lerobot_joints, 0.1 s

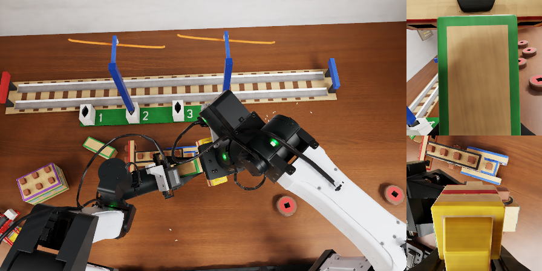R joints 43 87 88 -69 -7 27, 238 -2 236, 18 35 -92, 32 -90 -28, 30. L joints -15 93 15 73 60 21, 253 30 161, 26 -96 -3, -93 -24 -28, 31. Camera 29 22 899, 37 -1 -93, -4 -100 0
{"right_j1.pos": 43.1, "right_j2.pos": 87.1, "right_j3.pos": 88.1, "right_j4.pos": -69.0, "right_j5.pos": -7.2, "right_j6.pos": 26.6, "right_grip.pos": 33, "left_j1.pos": -14.9, "left_j2.pos": 92.6, "left_j3.pos": 14.8, "left_j4.pos": 72.7, "left_j5.pos": 59.6, "left_j6.pos": 21.4, "left_grip.pos": 34}

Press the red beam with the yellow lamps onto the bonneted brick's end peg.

{"right_j1.pos": 43.5, "right_j2.pos": 86.8, "right_j3.pos": 86.6, "right_j4.pos": -68.5, "right_j5.pos": -6.3, "right_j6.pos": 27.3, "right_grip.pos": 0, "left_j1.pos": -15.3, "left_j2.pos": 92.2, "left_j3.pos": 14.9, "left_j4.pos": 73.4, "left_j5.pos": 60.7, "left_j6.pos": 21.4, "left_grip.pos": 0}
